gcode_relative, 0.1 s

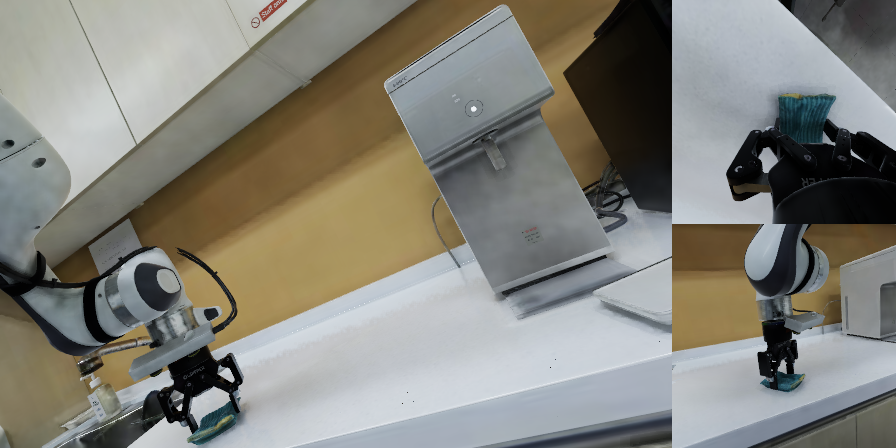R 496 281 10, 0 0 -100, -57 82 0, 73. Camera 45 -282 210, 93 36 5, 35 -83 -44

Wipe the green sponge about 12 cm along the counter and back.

G91 G1 X-0.1 Y-11.7 Z0.0 A0.0 B0.0 C0.0 S32.7
